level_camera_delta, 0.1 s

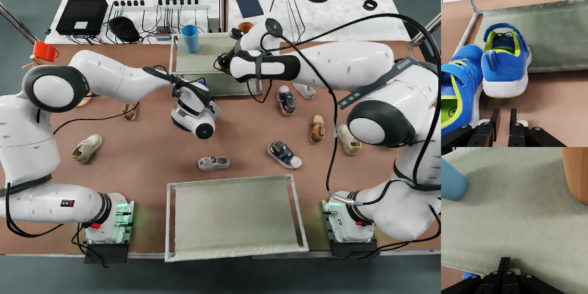R 2 729 677, -46 82 33, 89 44 13, 0. L -114 899 561, -12 68 72, 99 14 4, 16. Camera 932, -1 94 35, 100 1 0

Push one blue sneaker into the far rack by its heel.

R498513497498499500500 L496495501501500500500
